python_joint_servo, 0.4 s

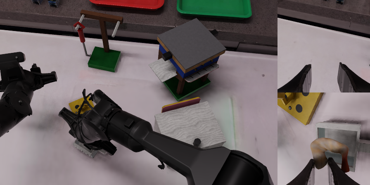R joints 61 130 -105 1 46 88, 257 189 74, 17 38 -91, -41 -81 -41, 17. L joints 2 87 -38 -42 -19 31, 392 353 156, 82 27 -50, 31 -95 0, 34. Camera 2 15 752, 51 6 -86, 11 -99 0
right.servo_j([1.059, 2.263, -1.830, 0.026, 0.806, 1.529])
right.gripper.move(0.017)
left.servo_j([0.029, 1.512, -0.655, -0.740, -0.333, 0.544])
left.gripper.move(0.034)

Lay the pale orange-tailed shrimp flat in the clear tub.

right.servo_j([1.059, 2.265, -1.824, 0.020, 0.795, 1.529])
right.gripper.move(0.000)
